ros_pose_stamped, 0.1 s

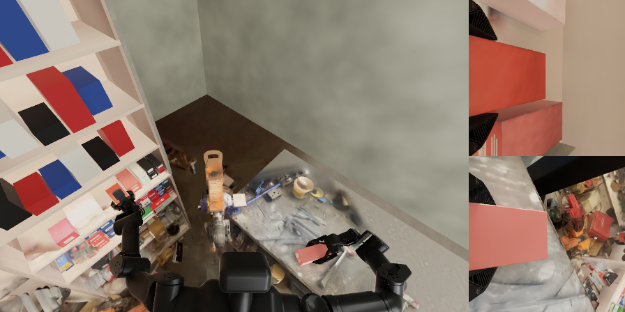R 289 -376 20, -22 67 -71, 95 32 1, 66. L 549 777 24, 54 71 -46, 80 -61 0, 90. Camera -62 17 1206, 65 4 -76, 7 -100 1
right_pose: {position: {x: 0.2888, y: -0.3763, z: 0.0204}, orientation: {x: -0.537, y: -0.752, z: -0.225, w: 0.309}}
right_gripper: {position: 0.0656}
left_pose: {position: {x: 0.5490, y: 0.7773, z: 0.0239}, orientation: {x: -0.765, y: -0.380, z: -0.467, w: 0.230}}
left_gripper: {position: 0.0900}

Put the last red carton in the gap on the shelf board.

right_pose: {position: {x: 0.2879, y: -0.3757, z: 0.0194}, orientation: {x: -0.538, y: -0.752, z: -0.221, w: 0.309}}
right_gripper: {position: 0.0246}
left_pose: {position: {x: 0.5483, y: 0.7722, z: 0.0148}, orientation: {x: -0.768, y: -0.381, z: -0.461, w: 0.227}}
left_gripper: {position: 0.0983}
